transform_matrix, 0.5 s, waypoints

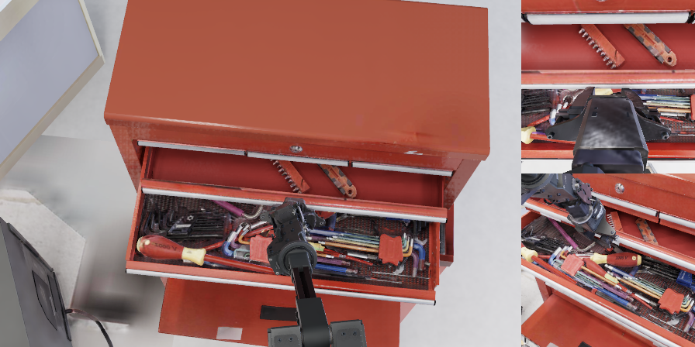R 298 30 189, 50 -2 -87, -5 -100 -1, 33. Camera -112 57 1305, 39 2 -92, 6 -100 0
matrix: 0.866 -0.050 0.498 0.298 -0.049 -0.999 -0.016 0.030 0.498 -0.010 -0.867 0.189; gripper: 0.033

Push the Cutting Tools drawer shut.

matrix: 0.869 -0.064 0.491 0.370 -0.062 -0.998 -0.021 0.026 0.491 -0.012 -0.871 0.186
